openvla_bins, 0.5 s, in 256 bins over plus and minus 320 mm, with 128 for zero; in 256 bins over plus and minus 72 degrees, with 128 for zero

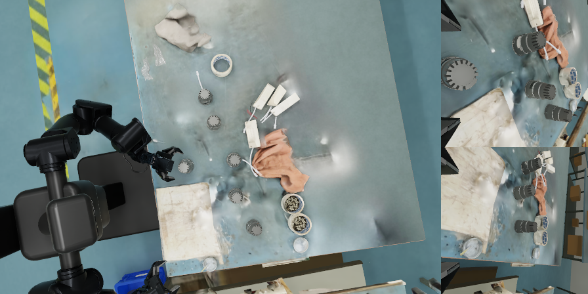R -188 509 1271, 73 -37 58, 47 88 -3, 107. L -177 85 1353, 68 25 69, -31 95 -4, 107. Camera 1464, 0 -4 -100

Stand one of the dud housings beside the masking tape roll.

128 128 128 128 128 128 255 132 130 135 128 128 128 213
